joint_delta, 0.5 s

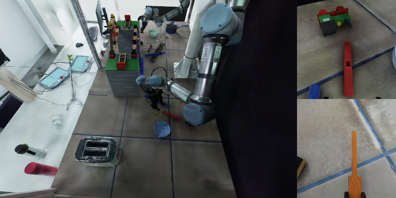R joints 63 -94 89 -51 109 -295, 549 -684 77, 32 -13 -94, -40 -92 0, 20. L joints -45 -96 -106 -58 -131 179, 293 544 75, -57 29 -77, 46 89 0, 71. Camera 384 1118 1019, 2 -57 -82, -100 -5 1

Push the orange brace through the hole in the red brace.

R500500500500500500481 L539638436238516349470
